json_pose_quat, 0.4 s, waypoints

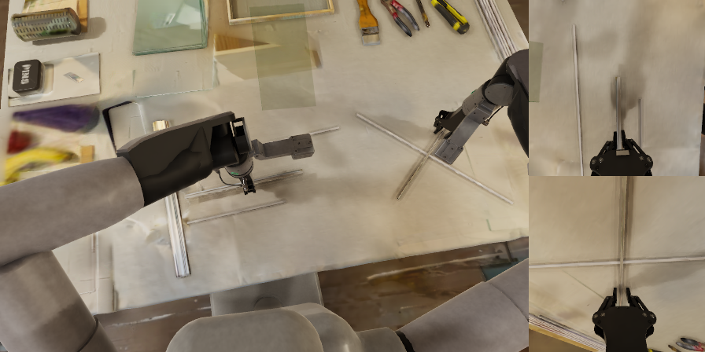R 427 -538 18, 6 -6 -100, 74 67 0, 21. L 373 -16 36, 0 -9 -100, -100 -6 0, 10. Camera 154 -23 796, 29 -4 -96, -16 -99 -1
{"right": {"position": [0.427, -0.538, 0.018], "rotation": [0.038, 0.403, 0.914, -0.016], "gripper": 0.021}, "left": {"position": [0.373, -0.016, 0.036], "rotation": [0.032, 0.727, -0.685, 0.031], "gripper": 0.010}}

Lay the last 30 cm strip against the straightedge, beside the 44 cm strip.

{"right": {"position": [0.426, -0.538, 0.010], "rotation": [0.033, 0.408, 0.912, -0.014]}, "left": {"rotation": [0.029, 0.730, -0.682, 0.032], "gripper": 0.000}}
